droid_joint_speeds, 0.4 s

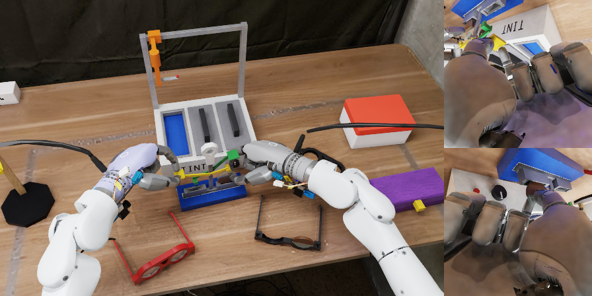R joints -52 -13 -8 -88 -46 19 27, 563 -41 68, 6 59 -80, -100 3 -5, 3, tips -55 -155 224, -54 -165 226, -30 -142 132, -9 -144 128, 10 -152 121. L joints 55 27 10 -103 34 -3 -25, 558 81 122, 2 -57 -82, 100 3 0, 10, tips -51 163 211, -51 183 214, -25 158 120, -4 160 116, 15 165 107. Camera 37 98 885, 59 -13 -79, -22 -98 0

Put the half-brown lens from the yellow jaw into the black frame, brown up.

[0.00, -0.06, 0.09, -0.05, 0.09, 0.03, 0.10, 1.00, 0.000, 0.000, 0.000, 0.000, 0.000, 0.000, 0.000, 0.000, 0.000, 0.000, 0.000, 0.000, 0.000, 0.000, 0.000, 0.00, 0.00, 0.00, 0.00, 0.00, 0.00, 0.00, 0.90, 0.000, 0.000, 0.000, 0.000, 0.000, 0.000, 0.000, 0.000, 0.000, 0.000, 0.000, 0.000, 0.000, 0.000, 0.000]
